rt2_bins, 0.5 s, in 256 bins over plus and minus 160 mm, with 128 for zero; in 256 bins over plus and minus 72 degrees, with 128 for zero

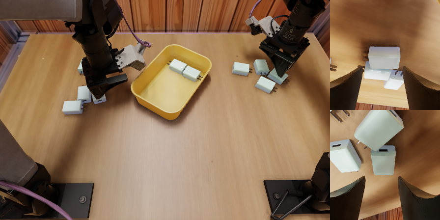R 358 -336 51, -1 -1 -100, 68 -73 0, 50. L 298 227 44, 2 0 -100, -95 -32 -1, 62. Camera -59 40 504, 51 -1 -86, -2 -100 1

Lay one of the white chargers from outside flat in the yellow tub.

0 126 128 126 128 128 128 109 128 129 123 128 128 128 72
